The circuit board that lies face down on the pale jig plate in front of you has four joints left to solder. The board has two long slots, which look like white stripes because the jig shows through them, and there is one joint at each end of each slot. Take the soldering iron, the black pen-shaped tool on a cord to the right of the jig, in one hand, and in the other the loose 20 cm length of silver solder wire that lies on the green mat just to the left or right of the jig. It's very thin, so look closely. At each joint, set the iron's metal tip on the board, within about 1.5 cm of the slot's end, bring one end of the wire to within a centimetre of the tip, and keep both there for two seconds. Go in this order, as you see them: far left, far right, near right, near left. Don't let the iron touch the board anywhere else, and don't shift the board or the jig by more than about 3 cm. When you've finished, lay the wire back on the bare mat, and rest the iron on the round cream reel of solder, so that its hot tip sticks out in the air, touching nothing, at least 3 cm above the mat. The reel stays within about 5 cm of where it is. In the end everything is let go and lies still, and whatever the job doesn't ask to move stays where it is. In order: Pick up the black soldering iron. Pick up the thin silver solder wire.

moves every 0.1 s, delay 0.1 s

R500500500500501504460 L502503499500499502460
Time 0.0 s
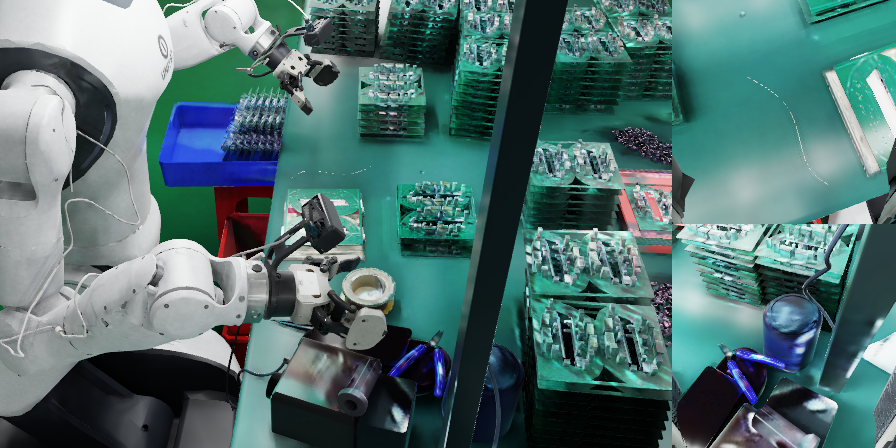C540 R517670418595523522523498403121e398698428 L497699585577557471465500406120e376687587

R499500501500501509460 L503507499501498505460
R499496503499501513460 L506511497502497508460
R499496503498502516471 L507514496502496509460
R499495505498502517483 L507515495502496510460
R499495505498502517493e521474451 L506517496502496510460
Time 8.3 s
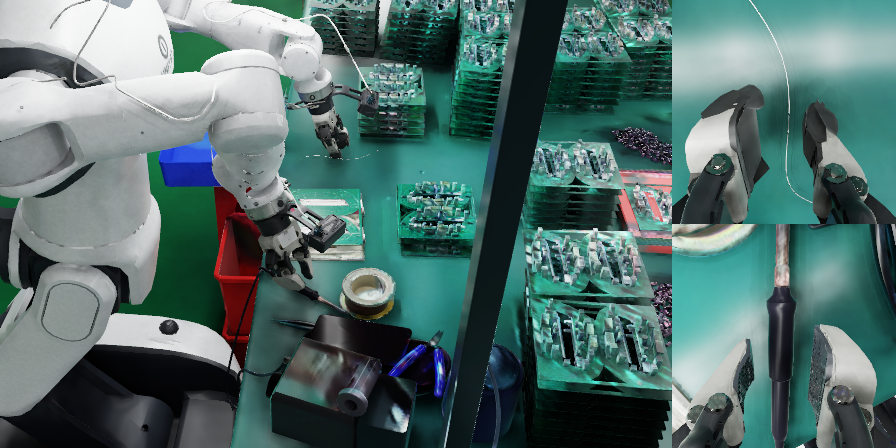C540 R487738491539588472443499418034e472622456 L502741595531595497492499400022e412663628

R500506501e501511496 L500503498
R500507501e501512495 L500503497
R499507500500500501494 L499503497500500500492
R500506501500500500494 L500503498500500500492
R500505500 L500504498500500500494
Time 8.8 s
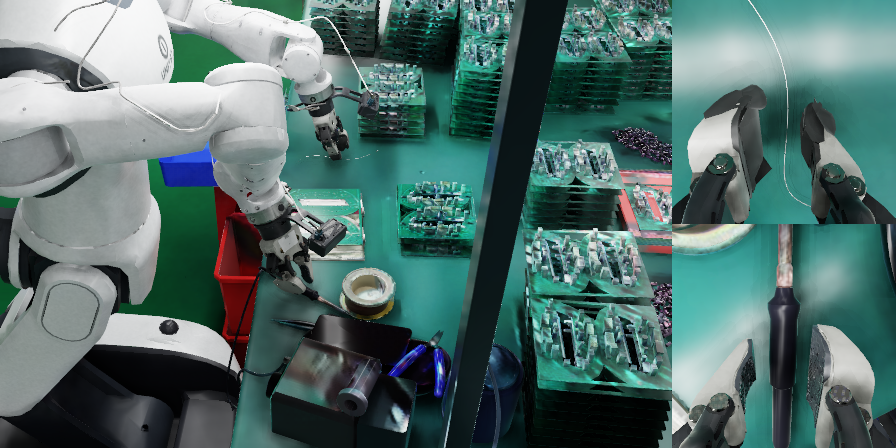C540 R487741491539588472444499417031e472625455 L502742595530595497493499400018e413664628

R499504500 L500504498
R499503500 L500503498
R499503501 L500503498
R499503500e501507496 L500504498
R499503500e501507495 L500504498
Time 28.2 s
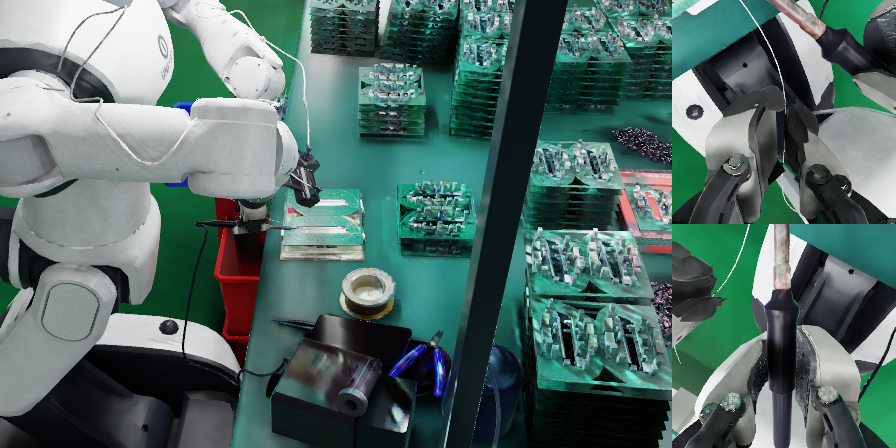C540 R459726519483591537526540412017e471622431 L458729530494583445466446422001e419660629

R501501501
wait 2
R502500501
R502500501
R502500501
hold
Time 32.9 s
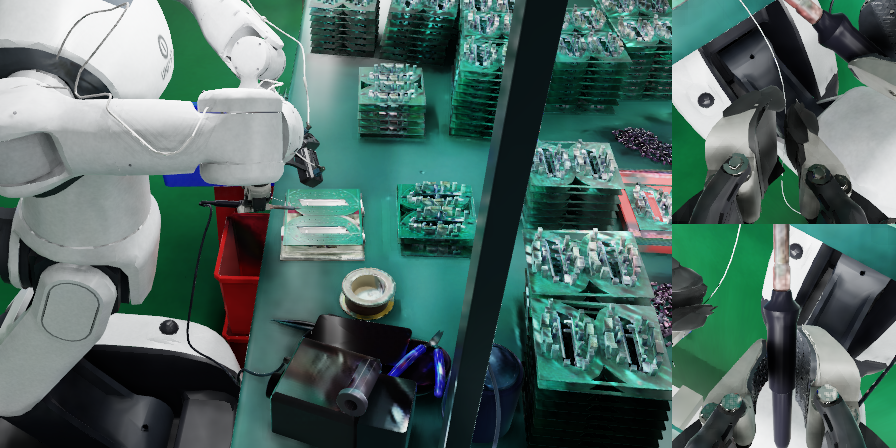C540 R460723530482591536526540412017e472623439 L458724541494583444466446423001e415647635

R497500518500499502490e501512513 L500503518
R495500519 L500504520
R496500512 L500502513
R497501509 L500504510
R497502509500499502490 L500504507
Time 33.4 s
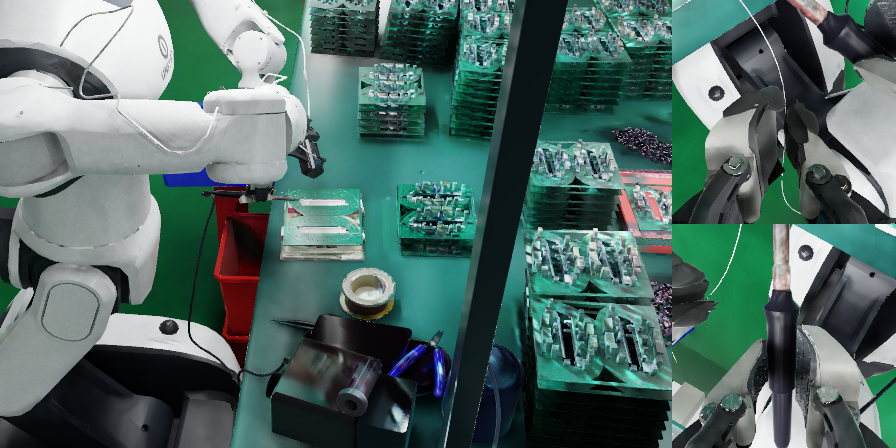C540 R460724538480591536526540412017e473627446 L458726550494583445466446423001e413641638

R496502509 L500505508
R496501506 L499503505
R496502503 L499504503
R497503502 L499505501
R497502501 L499505500
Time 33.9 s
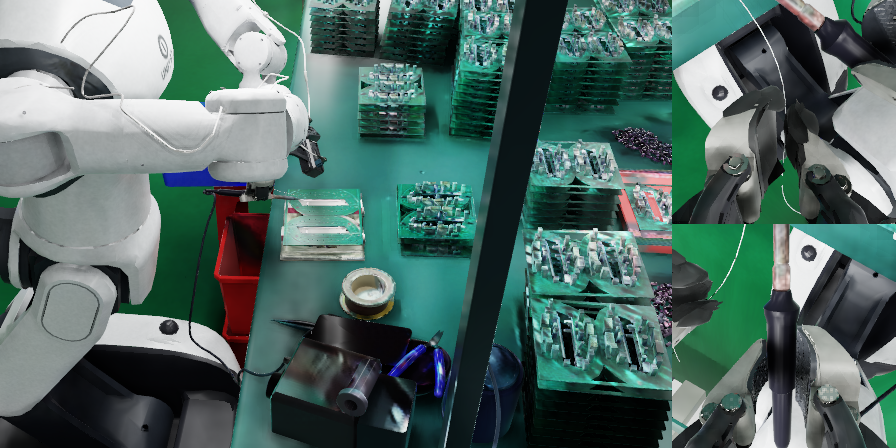C540 R459725540479591535526540412017e473629449 L458727552494583445466446423001e413640638

R497502501 L498504499
R497502501 L499504498
R496502501 L499502499
R496501501
R496501501
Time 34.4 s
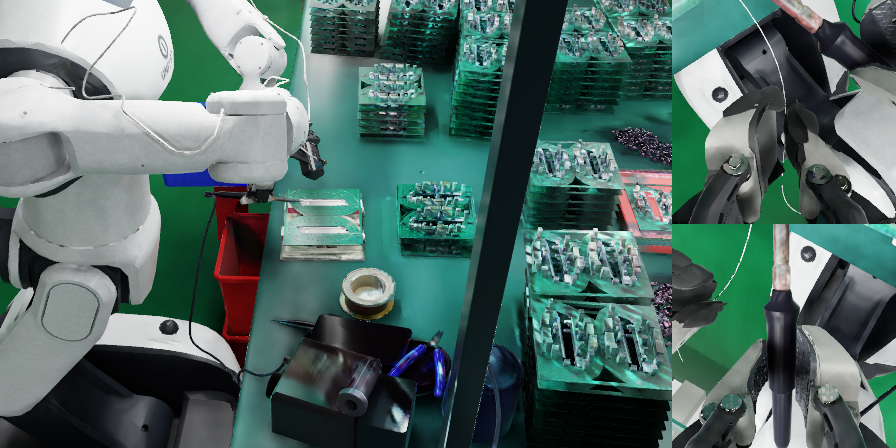C540 R459726540479591535526540412017e473630449 L458729551494583445466446423001e413641637

R497500501
R497500501
R497500501
R497500501
hold
hold
hold
R499500500
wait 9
R500501500
hold
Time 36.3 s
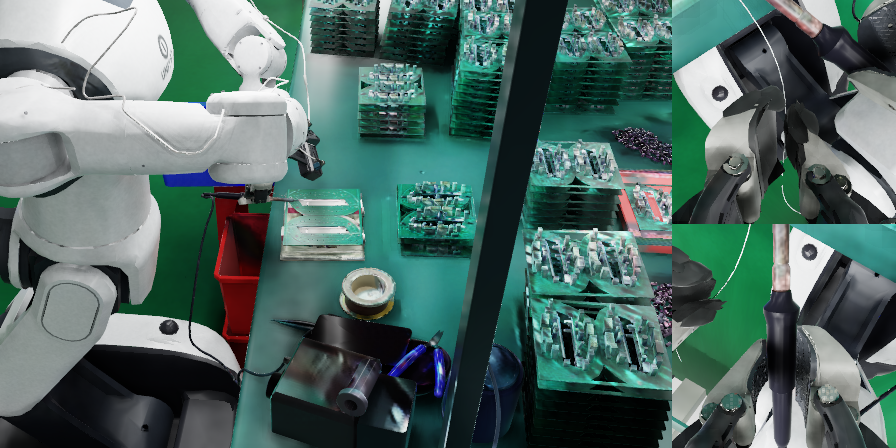C540 R458727541478591536526541413017e473630449 L458729551494583445466446423001e413641637

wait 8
R502491493 L503495509501500499499
R503481486 L507490518502501498499
R510479477498503498490 L519493523506501494499
R515482472497505496490 L528498522509501492499
R516485471497506496490 L530500520509501492499
R517488471496507495490 L531501517508500492499
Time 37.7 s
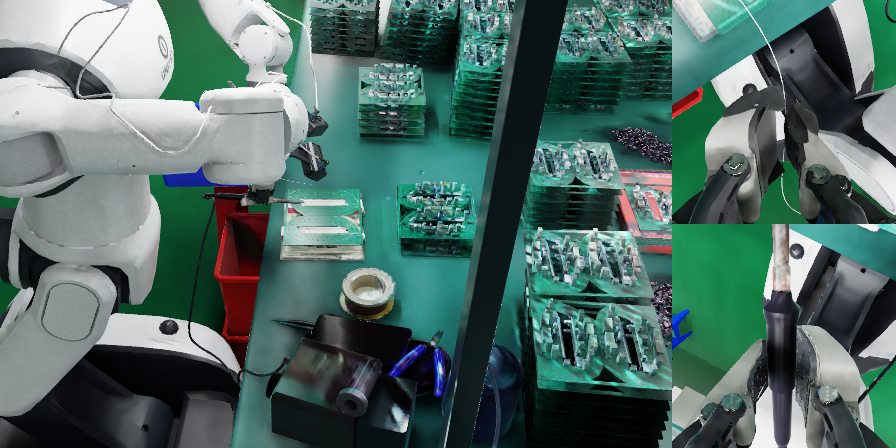C540 R462721531482593533524537410017e472624441 L464727561499588453462456419001e413637638

R519492470495507494490 L531502516509500491499
R519494470495507494490 L529502515508501491499
R520495469495508494490 L529502514508501492499
R520496469494508494490e494480487 L530503516509501492499
R519496470494508494490e494477492 L529503513508501492499
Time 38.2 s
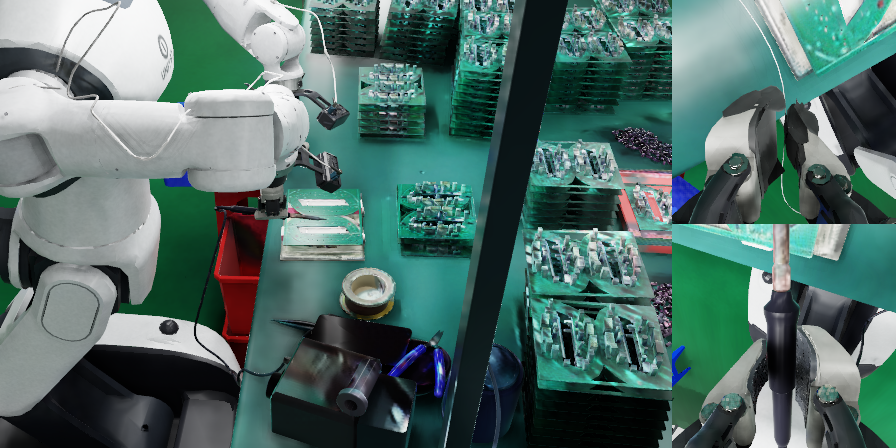C540 R471718516495596526514527405017e470618430 L479729570512594468455476414001e416641637

R522497471494508493490 L530506514508501492499
R524498470494508494490 L532509515508501492499
R523498472495508494490 L530509514508501493499
R525498475494509494490e495480502 L527515510505501495499e507524490
R527500476494509494490e496478509 L526522506502500497499e508528487
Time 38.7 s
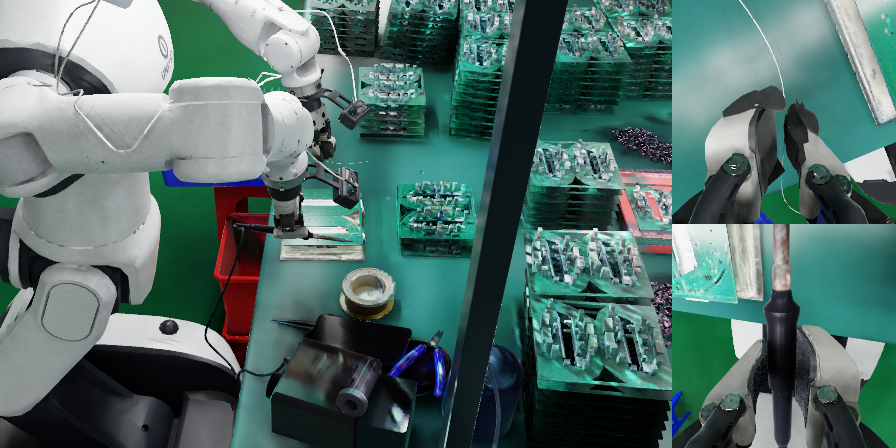C540 R482718502508598516502516401017e468612426 L494733578524595482451496413001e419648634

R531499477494507492490 L523525506502499498499
R532501480494508493490 L514518503
R533503484494509494490e501492515 L505512499
R533503486494508494490e502491520 L501509499
R534504486494507493490 L500507499
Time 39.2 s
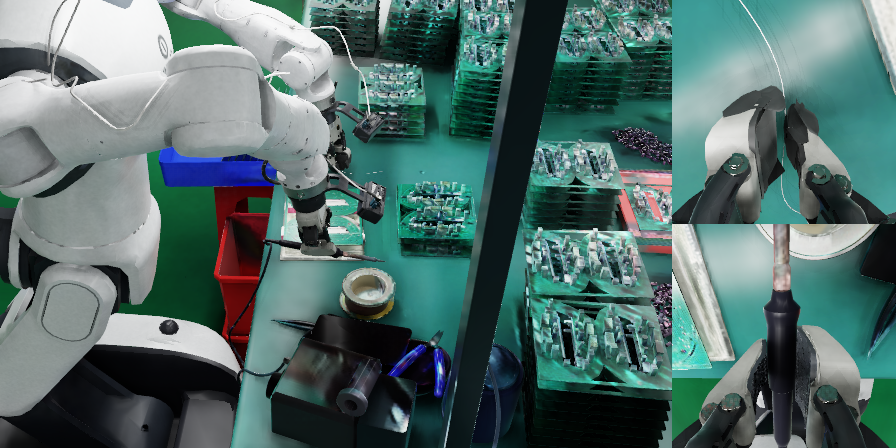C540 R497720493520598504489506401017e467606431 L501742580526595485452500413001e422656630

R535506488495507494490 L500505499
R531507490495507495490e504501520 L500504499
R520504494497505497490e501495521 L500503499
R516505497498502498490 L500503499499500500524
R516508497 L500502499499500500523
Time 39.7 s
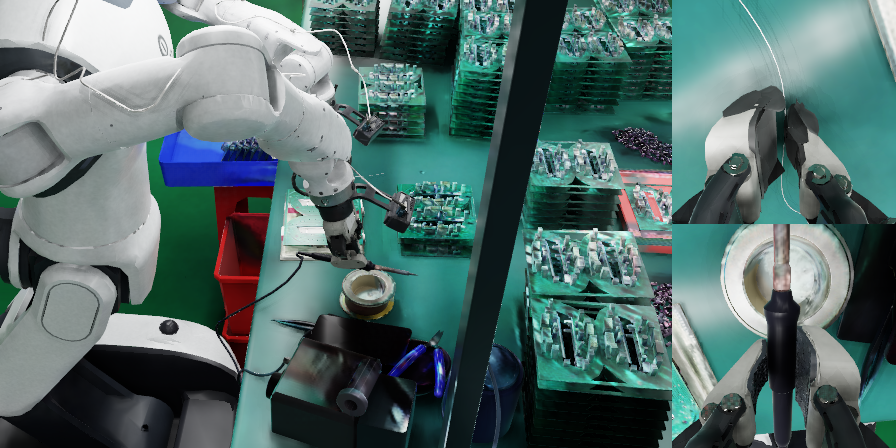C540 R510723488528596494479500402017e469606440 L501743580526595485452500413004e422657630

R514509498499501499490 L500502499500500500518
R510508498e501501513
R508506499e500498514
R508503497499501499490
R508502498
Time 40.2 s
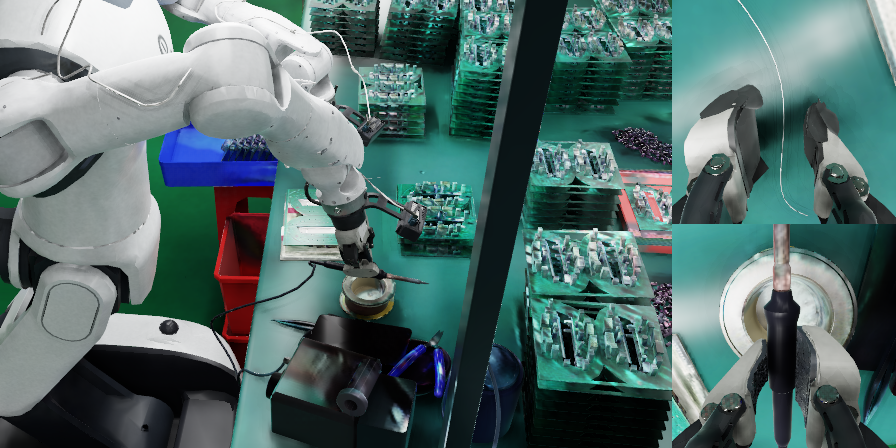C540 R515727487528596493478499402017e470608445 L501743580527595485452499413024e422657630

R506503500
R506503500
R506502499500500499490e500499509
R505502499e499498509
R503500499
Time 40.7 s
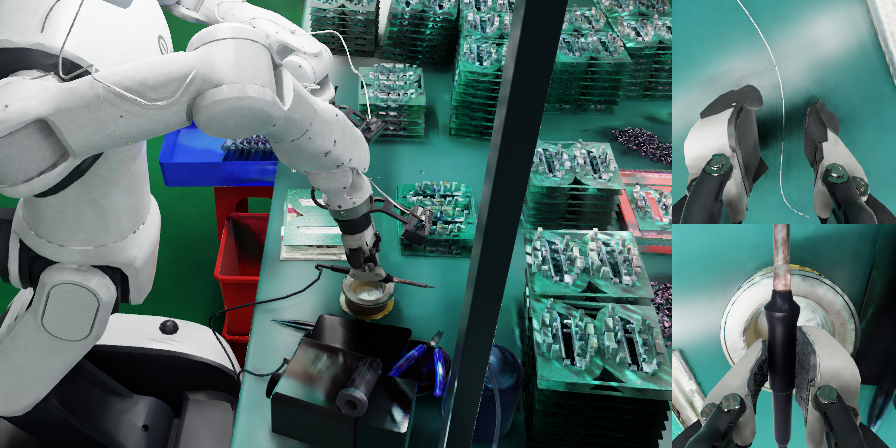C540 R518729487529595493477500403017e470609447 L501744580527595485452499413024e422657630

R503498500
R501498500
R501498500
R501498500
hold
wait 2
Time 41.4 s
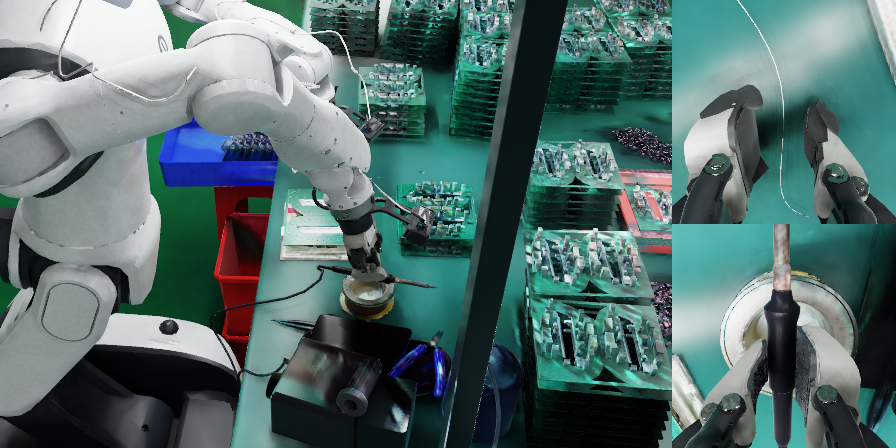C540 R519729487530595492477499403017e470609448 L501744580527595485451499413024e422657630

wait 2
R501505498 L498494501
R502509496 L497488502
R502510496 L497479503
R501508498 L497474504
R500505499 L497472505
R500503499 L497472505
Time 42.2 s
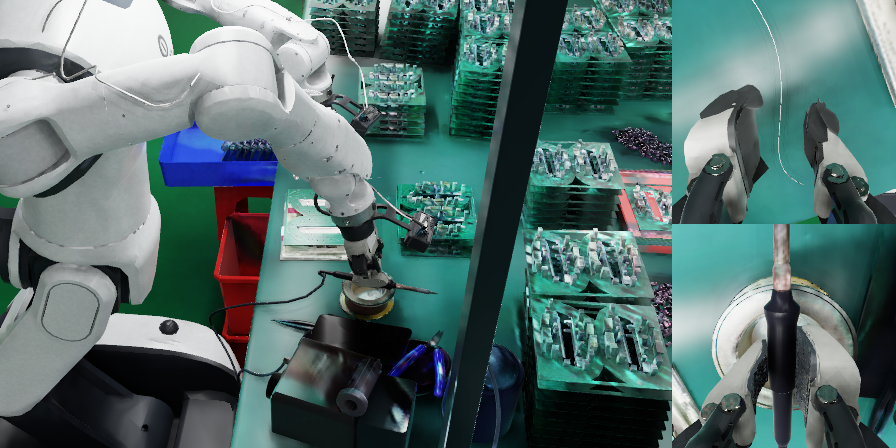C540 R519732486529595493477500403017e471611448 L499736581526595485452499413024e421652632

R501502500499500499514 L497471505
R501502500499500499506 L496471504
R500502500499500500524 L499482503
R500500499500500500518 L501493501
R500499500500500500512 L501498500
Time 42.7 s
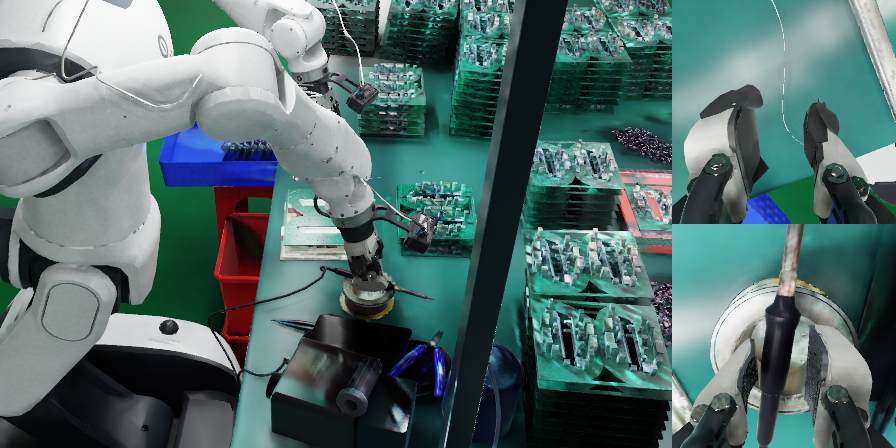C540 R519733486530595492477499403035e471611449 L497725583526595485452499413024e419645635

Re499496505 L501498500
R500490500e497490503 L501498500
R500481500 L501498500
R498473500 L501498500
R496472501
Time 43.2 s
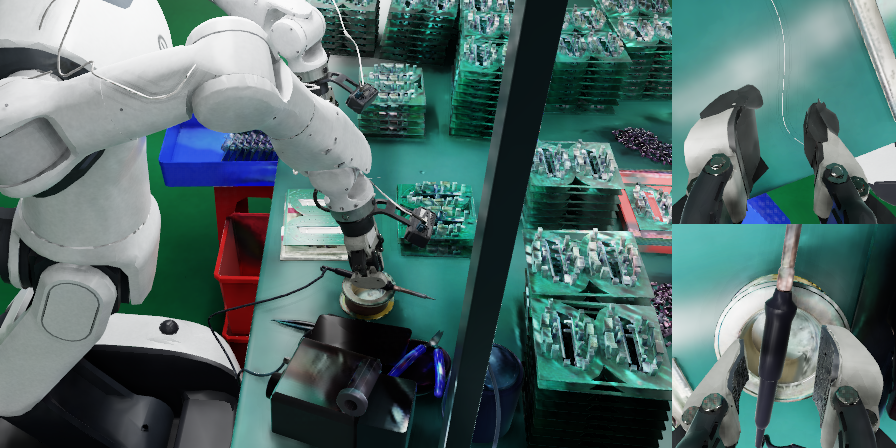C540 R519728486530595492477499403041e469607449 L497725583526595485452499413024e419645635

R495474501
R496480501
R495485501
R495488501
R495490501
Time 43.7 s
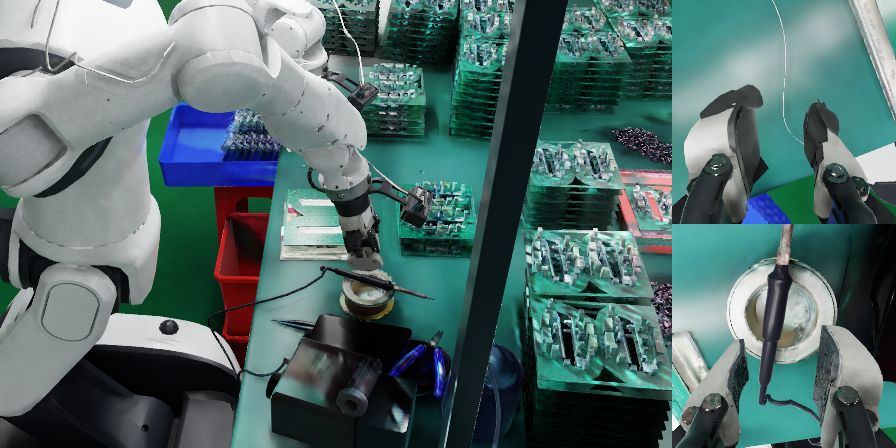C540 R517718486530595492477499403041e466599447 L497725583526595485452499413024e419645635

R497491500
R497492500e495490506
R497493501e495490507
R497494500
R497495500
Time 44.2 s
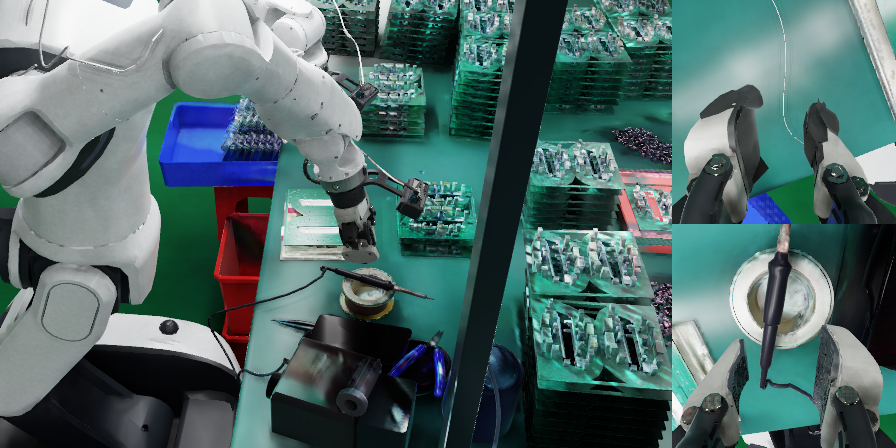C540 R515715486530595492477499403041e464595447 L497725583526595485452499413024e419645635

R497495500
R499496500
hold
hold
hold
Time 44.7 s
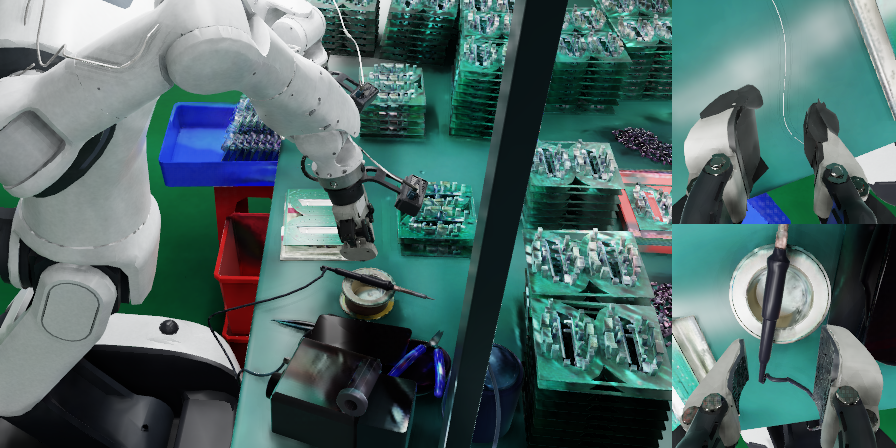C540 R514713486530595492477499403041e464594447 L497725583526595485452499413024e419645635

hold
hold
hold
hold
hold
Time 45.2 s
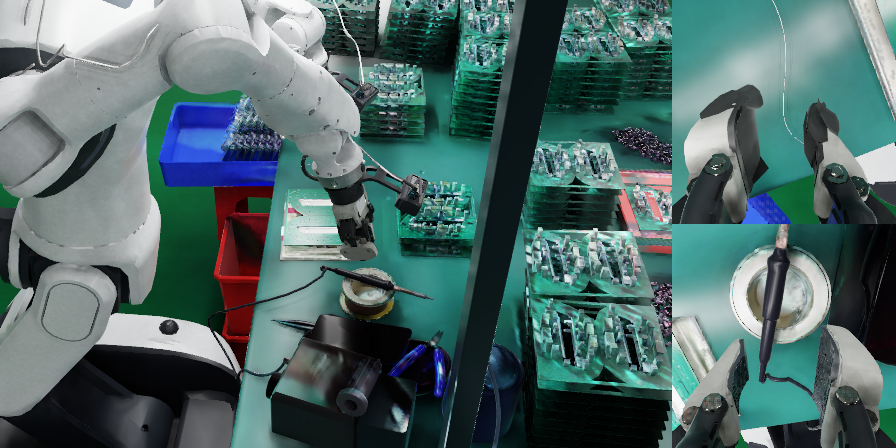C540 R514713486530595492477499403041e464594447 L497725583526595485452499413024e419645635

hold
hold
hold
hold
hold
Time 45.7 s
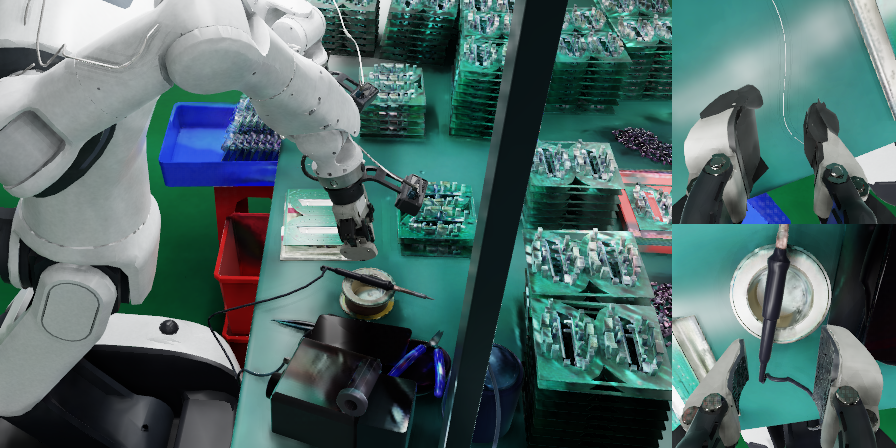C540 R514713486530595492477499403041e464594447 L497725583526595485452499413024e419645635

done
